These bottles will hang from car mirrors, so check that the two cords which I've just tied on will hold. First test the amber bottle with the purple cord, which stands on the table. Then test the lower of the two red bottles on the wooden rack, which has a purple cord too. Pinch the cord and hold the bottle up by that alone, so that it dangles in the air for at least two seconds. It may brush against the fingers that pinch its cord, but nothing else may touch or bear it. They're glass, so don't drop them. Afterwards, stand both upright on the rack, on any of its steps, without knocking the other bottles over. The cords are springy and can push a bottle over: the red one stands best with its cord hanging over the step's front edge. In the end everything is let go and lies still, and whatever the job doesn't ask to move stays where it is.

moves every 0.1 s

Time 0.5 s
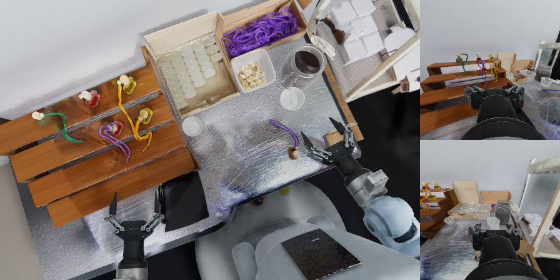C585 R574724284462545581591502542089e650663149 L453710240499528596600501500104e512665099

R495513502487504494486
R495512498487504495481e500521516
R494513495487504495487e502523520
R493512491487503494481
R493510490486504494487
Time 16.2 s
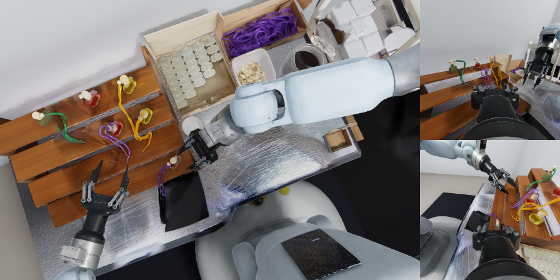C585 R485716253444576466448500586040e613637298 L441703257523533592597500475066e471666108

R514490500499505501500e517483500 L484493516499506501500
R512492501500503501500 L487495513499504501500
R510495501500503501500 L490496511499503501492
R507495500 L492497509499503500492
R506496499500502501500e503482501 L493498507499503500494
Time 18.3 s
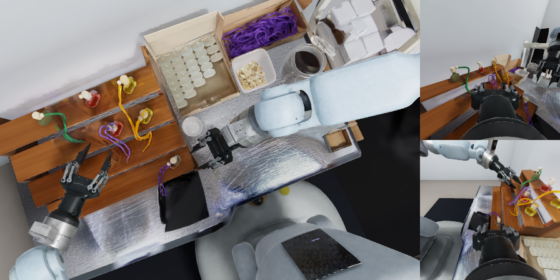C585 R492712253439574471457500590040e621624298 L434700266533535588594501465057e454664118

L506505514
L505504514
L504504512
L503503509
L502502505
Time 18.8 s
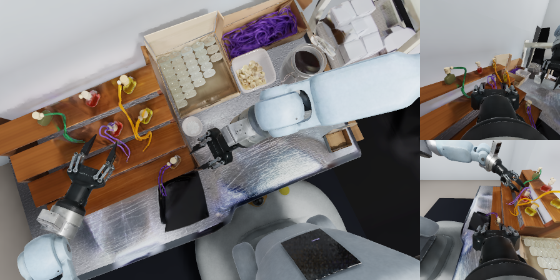C585 R492712253439574471457500590040e621624298 L436703272533535588593501464057e451666122

L501501505
L502502506
L502502507
L502502507
L501501505
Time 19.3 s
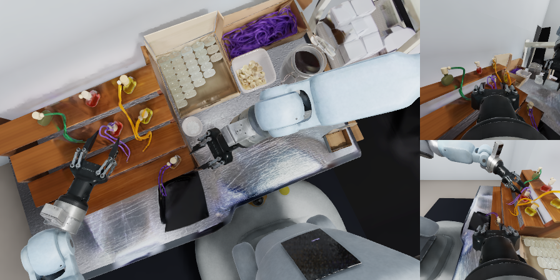C585 R492712253439574471457500590040e621624298 L437704275533535588593501464057e450666124

L501501503499500500460
L500500501499500500460
L500499501500500500460
L500499501501500500474
L500499501501500500486
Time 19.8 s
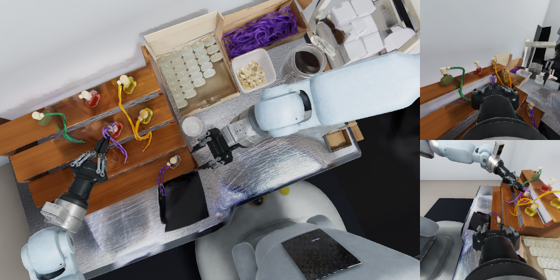C585 R492712253439574471457500590040e621624298 L437704276533535588593500464005e450666124

hold
hold
hold
hold
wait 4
L501489498
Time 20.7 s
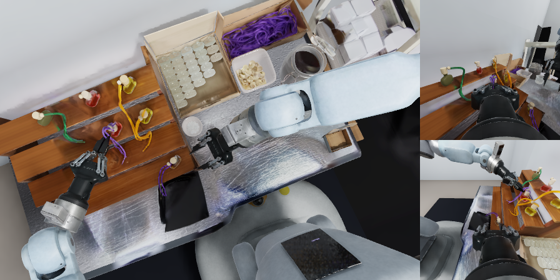C585 R492712253439574471457500590040e621624298 L437703276533535588594500465005e449666124

L501479497
L503475496492500502496
L504478495485501505496
L505474496484502507496
L505476494484501506496
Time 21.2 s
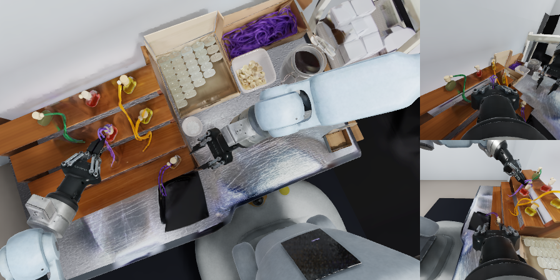C585 R492712253439574471457500590040e621624298 L438694273531554578594498465005e444657124

L505480495487501505496
L504484497491501505496e481466506
L502493499495500503496e488474502
L502499499
L502502499
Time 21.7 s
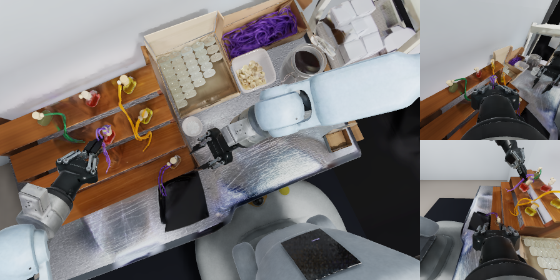C585 R492712253439574471457500590040e621624298 L438689272528564572594499465005e437647126

hold
hold
hold
hold
hold
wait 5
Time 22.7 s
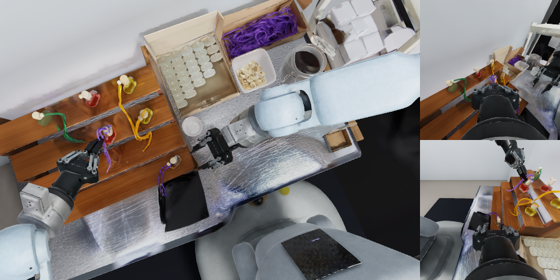C585 R492712253439574471457500590040e621624298 L439689272528564572594499465005e437647126

hold
hold
hold
hold
hold
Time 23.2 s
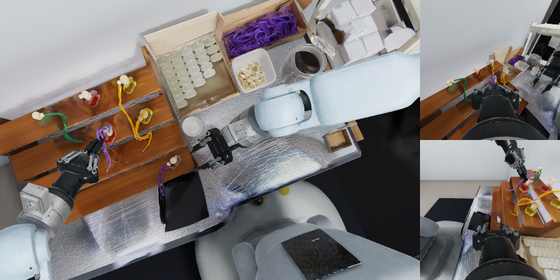C585 R492712253439574471457500590040e621624298 L439689272528564572594499465005e437647126

hold
hold
hold
hold
hold
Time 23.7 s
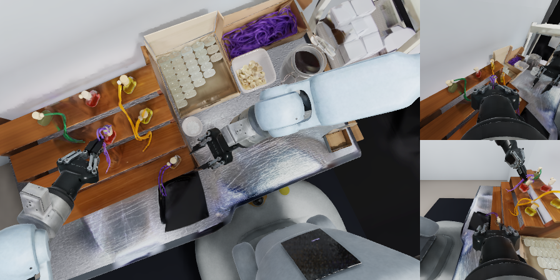C585 R492712253439574471457500590040e621624298 L439689272528564572594499465005e437647126

hold
hold
hold
hold
hold
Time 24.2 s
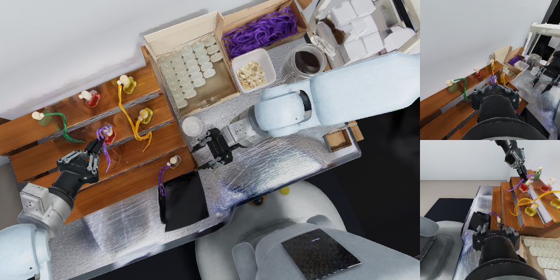C585 R492712253439574471457500590040e621624298 L439689272528564572594499465005e437647126

hold
hold
L500503501504501500496
L499507502508501500496
L499516503512500498496
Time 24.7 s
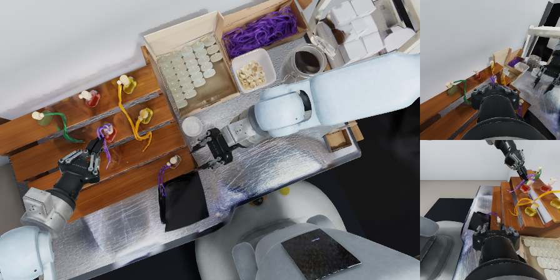C585 R492712253439574471457500590040e621624298 L439690273529557577593502463005e439649125

L498519504515500498496e513507488
L498522503516500499496e512508490
L498522502515500499496
L498518500509500498496
L497513501505500499496
